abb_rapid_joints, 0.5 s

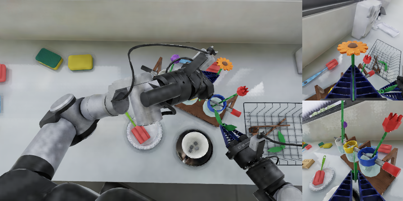R joints -10 -52 11 -95 57 -45 25, 430 -167 194, 52 82 -24, 78 -57 -26, 13. L joints -54 24 -26 -111 27 71 54, 525 -57 342, 73 -53 -43, -50 -84 19, 5. Camera 196 3 1002, 24 12 -96, 45 -89 0
T_ROB_R: MoveAbsJ [-10.4,-52.0,10.8,-95.4,57.1,-45.4,24.8], vmax, fine, tool0;
T_ROB_R: g_MoveTo 13.4;
T_ROB_L: MoveAbsJ [-54.1,24.1,-26.3,-111.1,26.5,71.4,54.4], vmax, fine, tool0;
T_ROB_L: g_MoveTo 5.0;

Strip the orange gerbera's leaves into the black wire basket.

T_ROB_R: MoveAbsJ [-15.9,-74.7,15.2,-94.5,70.5,-40.6,49.3], vmax, fine, tool0;
T_ROB_R: g_MoveTo 0.0;
T_ROB_L: MoveAbsJ [-56.7,24.9,-29.3,-99.9,21.5,64.4,59.9], vmax, fine, tool0;
T_ROB_L: g_MoveTo 0.0;
